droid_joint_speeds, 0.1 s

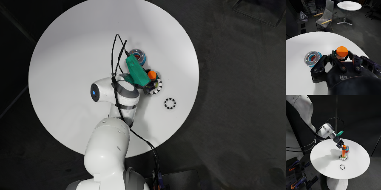R joints 15 30 -24 -113 -65 146 -59, 650 -189 166, 25 -70 -67, -94 -34 0, 61. Camera 323 -88 1294, 21 -4 -98, -20 -98 -1

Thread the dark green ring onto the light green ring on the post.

[0.09, 0.27, -0.07, 0.06, -0.23, 0.04, 0.41, 0.76]
